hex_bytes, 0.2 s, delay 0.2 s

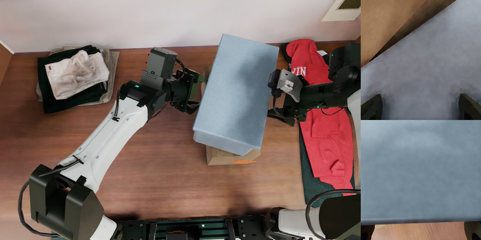R 240 538 270, -59 76 27, 34 -7 94, 73. L 54 559 318, 74 60 32, 24 -67 71, 70. Camera 798, -2 93 38, 100 2 0

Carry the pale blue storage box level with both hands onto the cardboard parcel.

77C8158097FE77684327B8637C882982584F7D42EF
